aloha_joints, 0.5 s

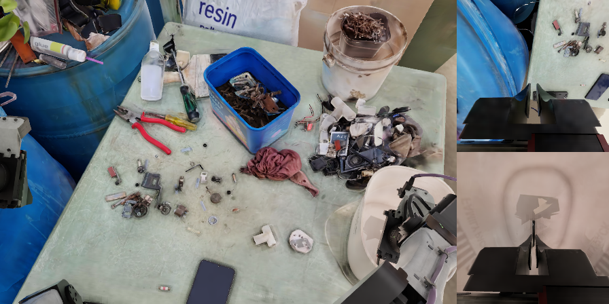R joints -44 83 45 -33 -14 -29, 207 -400 31, 39 -5 -92, -21 -98 -4, 5. L joints 32 66 67 -70 13 30, 190 327 180, 41 0 -91, 0 -100 0, 13. Camera -25 -88 815, 49 5 -87, 11 -99 0
[0.567, 1.144, 1.162, -1.224, 0.223, 0.522, 0.15, -0.771, 1.449, 0.784, -0.579, -0.237, -0.511, 0.06]

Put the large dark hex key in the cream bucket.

[0.567, 1.144, 1.162, -1.224, 0.223, 0.522, 0.15, -0.771, 1.434, 0.791, -0.568, -0.230, -0.513, 0.00]
